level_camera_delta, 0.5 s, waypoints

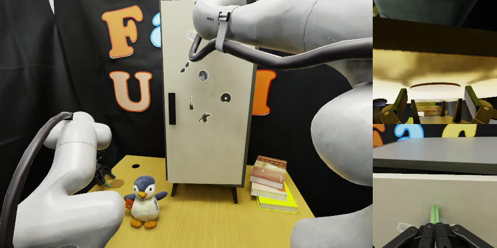R 83 -169 800, -10 17 98, 100 0 10, 0. L -452 693 1005, 69 72 2, -4 1 100, 91. Camera 704, 0 30 95, 100 0 0

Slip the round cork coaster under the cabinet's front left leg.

R502497514500500500500 L500500501501501500500
